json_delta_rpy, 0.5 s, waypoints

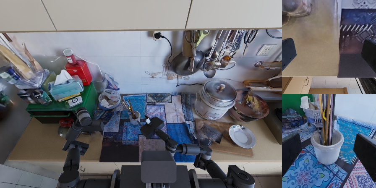R 453 54 157, 72 61 -32, 65 -76 1, 68. L 367 406 98, -3 -2 -100, -1 -100 2, 86. Camera -48 46 1062, 64 2 -77, 1 -100 -2

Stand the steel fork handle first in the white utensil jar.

{"right": {"position": {"x": -6.3, "y": -6.0, "z": 1.3}, "rotation": {"roll": 0.0, "pitch": 0.3, "yaw": -0.2}, "grip": 0.81}}
